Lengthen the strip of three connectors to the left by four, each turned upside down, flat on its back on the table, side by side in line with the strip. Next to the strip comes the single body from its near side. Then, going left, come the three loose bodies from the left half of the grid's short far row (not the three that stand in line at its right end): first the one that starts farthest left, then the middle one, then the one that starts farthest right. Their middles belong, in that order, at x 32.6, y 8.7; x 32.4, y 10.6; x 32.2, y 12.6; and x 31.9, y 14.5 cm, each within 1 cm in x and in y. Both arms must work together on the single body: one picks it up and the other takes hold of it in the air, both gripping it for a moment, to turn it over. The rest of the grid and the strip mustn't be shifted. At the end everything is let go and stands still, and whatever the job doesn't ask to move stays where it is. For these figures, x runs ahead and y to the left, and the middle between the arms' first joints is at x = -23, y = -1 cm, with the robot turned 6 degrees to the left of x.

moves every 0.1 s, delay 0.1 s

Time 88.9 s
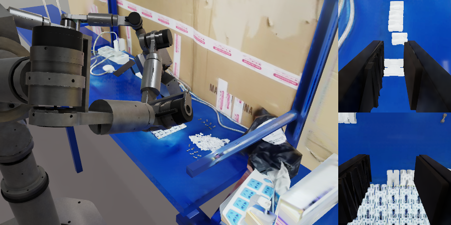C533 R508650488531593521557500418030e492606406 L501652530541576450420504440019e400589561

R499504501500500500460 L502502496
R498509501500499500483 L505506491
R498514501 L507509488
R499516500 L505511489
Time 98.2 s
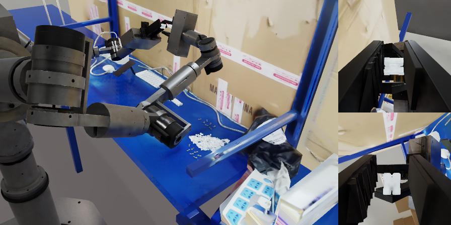C533 R503585526462514591478595477031e489605407 L497581527568440457431468435019e378622542

R497528491493499492500 L497514504509502505500
R486550493487498486500 L499526504516504509500
R478567495482497481500e503509491 L502537502522506513500
R479577489479496477512e505507491 L503547502527506516500
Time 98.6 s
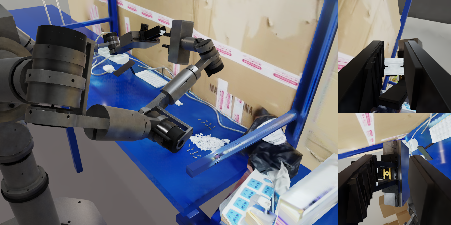C533 R497604524464536586495591460031e490607404 L497591528571460443431474432019e377618551

R484580482477495474512 L503553501530507517500
R495572474476495473500 L501556503531508518500
R503564468475495473500 L501557505531507518500
R514549462476495474500 L500557506531507518500
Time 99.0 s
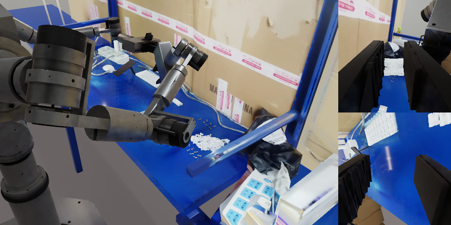C533 R495639510484579559535560428043e492608403 L498618529567515427428488431019e380605565

R520538457476495474500 L499556506531508518500
R527522456477496474500 L499553507530508517500
R529511455478495474500 L499550509530508517500e532475494
R526505465483496479500 L499543508525507515500e531481487
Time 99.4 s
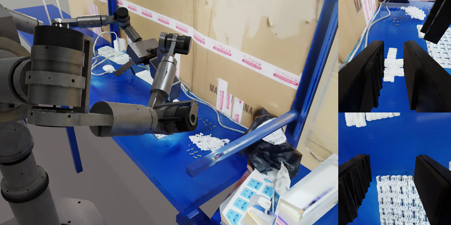C533 R505649491513595528555516418043e495606404 L497641533549561438422498437019e390595567

R522504473487497484500e497498505 L500536505520506511500
R514504483492498491500e493502503 L500527505513503507500
R505505492496500496500 L500518503508502504500
R502503497 L500509501504501502500
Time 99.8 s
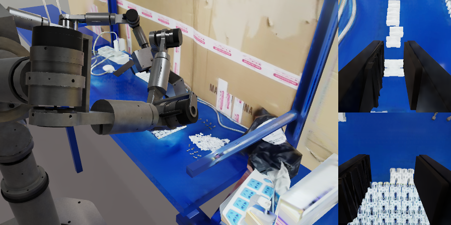C533 R511650485525595518557500418043e495605405 L497652534540575448420501441019e397591564

L501502499
hold
hold
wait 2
R499502501500499500460 L501501498
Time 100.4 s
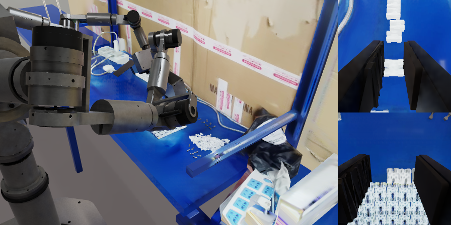C533 R511650484525595518557500418043e495605405 L497652534539576448419502441019e398590563

R498505501500499500460 L503502496
R498510501500500500484 L506505491
R498514501 L509508487
R499515500 L507510489
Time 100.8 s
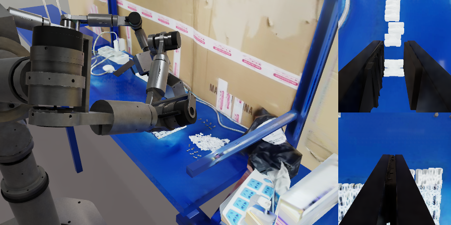C533 R510654485526595518558500419000e493607405 L500655530539576448419501441019e400590560

R500516500e490508497 L505511493
R500512500e490507498 L502508497
R498507499 L501504499
R501503501
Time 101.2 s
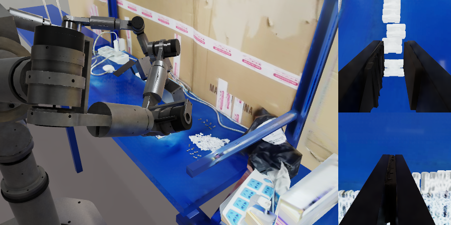C533 R511658485526595518558500418000e491608404 L501657529539576448419501441019e402590557

R504501503
R508500506
R510501509
R508500507
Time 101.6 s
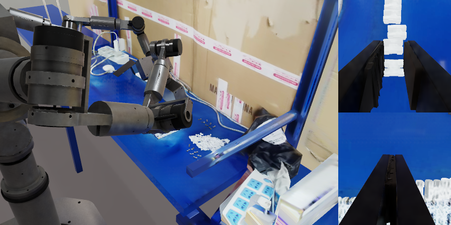C533 R513659488525595518558500418000e491607406 L501657529539576448419501441019e402590557

R505500503
R502493501
R501487500501500499500
R501489498503500497536e494507496
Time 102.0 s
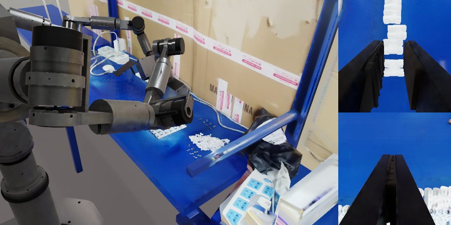C533 R514656489526595518558500419000e491606406 L501657529539576448419501441019e402590557

R501491497504500494536e492512492
R501497497502500497518
hold
hold
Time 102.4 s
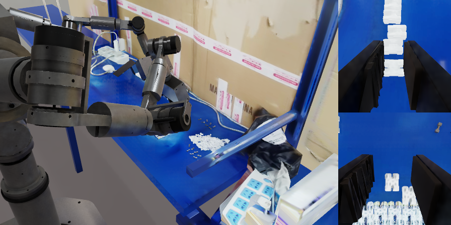C533 R514654488530593522558500419037e490608405 L501657529539576448419501441019e402590557

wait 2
R499503500500500500490
R499505500500500500490
R499511500
R499515500
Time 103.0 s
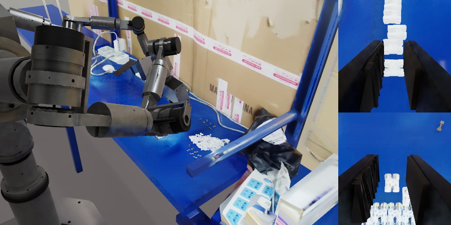C533 R515656488530593522558500419027e490609404 L501657529539576448419501441019e402590557

R499512499
R500508499
R500504500
hold
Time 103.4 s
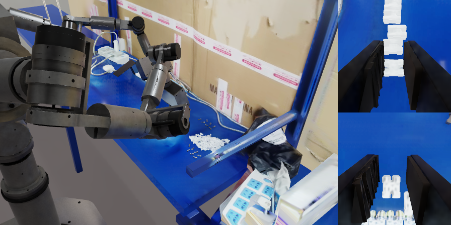C533 R514659488530593522558500419027e489610403 L501657529539576448419501441019e402590557

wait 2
L501501498
L501502497
R500501499500500500484 L501502498500500500514
R500501499500500500484 L500501500500500500510
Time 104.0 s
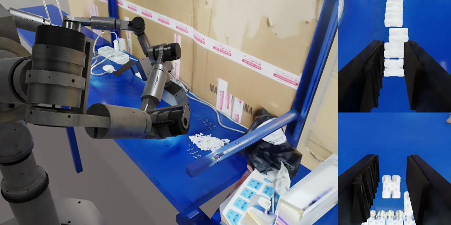C533 R514659488530593522558500419015e489610403 L502658528540576448420502441028e402590556

R500501499
R501500500
hold
R500500500500500500506
